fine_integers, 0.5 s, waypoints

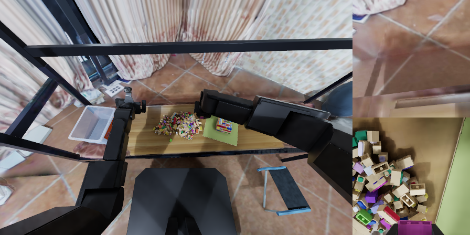R 529 -113 87, 0 0 -100, -17 -99 0, 22. L 616 265 118, 86 8 -51, 1 -99 -14, 99. Base. Camera 220 24 622, 50 0 -87, 0 -100 -1
52949,-11340,8669,31272,-2677,-46,2244,61578,26542,11753,-26267,898,-14806,9922,0,0,0

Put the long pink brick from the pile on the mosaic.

51074,-24198,8465,31224,-3546,-48,0,61580,26541,11763,-26264,898,-14811,9916,0,0,0
